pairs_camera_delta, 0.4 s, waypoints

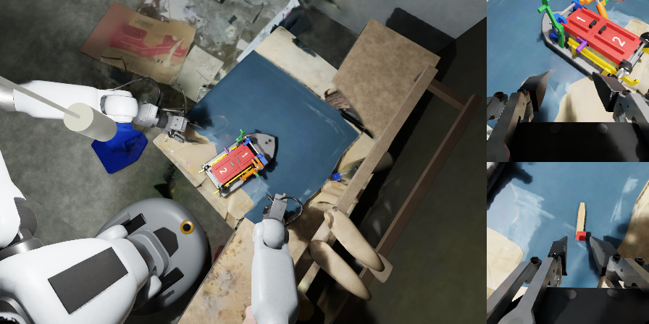R 139 179 1004, 21 -11 97, 94 30 -17, 31. L -174 -108 972, 72 24 65, -23 97 -10, 59. Camera 1087, 0 -13 -99

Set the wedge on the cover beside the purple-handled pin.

R: position x=+6 y=+8 z=+6 rotation rx=+0.2 ry=+0.1 rz=+4.5 grip=+1 | L: position x=-5 y=-7 z=-3 rotation rx=-1.3 ry=+2.1 rz=-4.2 grip=+1
